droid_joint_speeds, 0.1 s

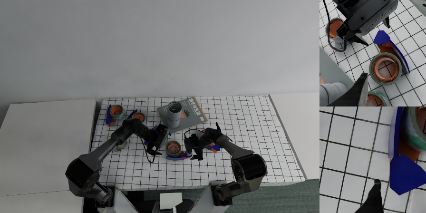R joints 13 91 -41 28 46 -104, 213 -160 71, -6 34 -94, 99 15 0, 72. L joints -37 90 -68 -42 59 107, 212 -8 215, -7 -64 -77, -84 46 -30, 97. Camera -95 20 1066, 52 -1 -85, -1 -100 0

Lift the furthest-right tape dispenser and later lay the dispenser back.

[-0.81, -0.34, 0.01, -0.10, 0.37, -0.03, 0.25, 0.00, 0.00, 0.00, 0.00, 0.00, 0.00, 0.00]
